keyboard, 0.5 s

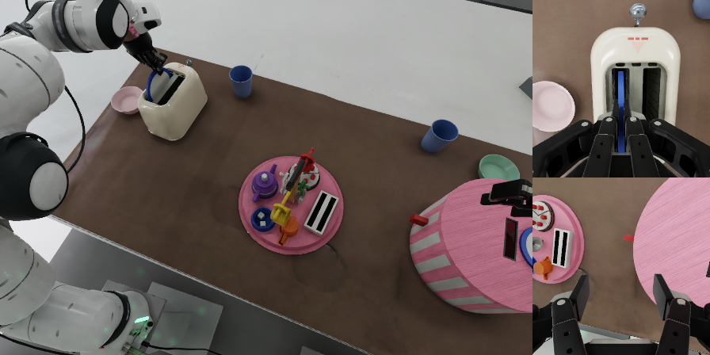R 434 510 187, -16 94 30, 93 25 -28, 64. L -343 665 694, 8 98 16, 91 -1 -41, 7. Camera 859, -1 90 43, 100 1 0

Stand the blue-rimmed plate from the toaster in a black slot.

R> x1 L> r37 x7
